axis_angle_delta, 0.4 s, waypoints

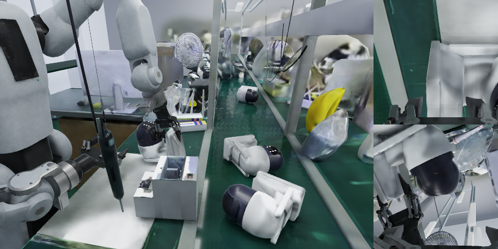R 262 112 181, 22 98 1, -94 21 26, 102. L 415 292 112, 22 28 -93, -97 14 -19, 56. Camera 610 -473 517, -16 91 -39, 98 18 0

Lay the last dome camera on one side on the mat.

right position: 0.0 0.0 0.0
left position: -0.3 0.0 0.0; rotation: 0.21 0.77 0.61 0.3; gripper: 0.0
